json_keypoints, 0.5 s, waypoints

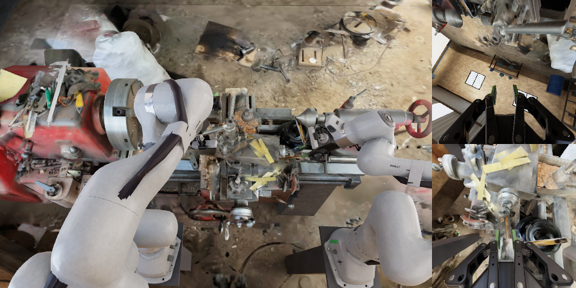R 360 -218 127, 4 55 -84, 99 12 12, 31. L 400 172 441, 82 -30 -49, 8 91 -41, 44. Camera -117 126 1129, 45 3 -89, 3 -100 -2
{"right": {"points": [356.2, -283.9, 227.4, 335.5, -221.2, 124.1, 385.5, -215.3, 130.1]}, "left": {"points": [301.5, 207.2, 499.8, 402.3, 200.8, 427.6, 397.0, 142.5, 453.8]}}

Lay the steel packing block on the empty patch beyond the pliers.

{"done": true}
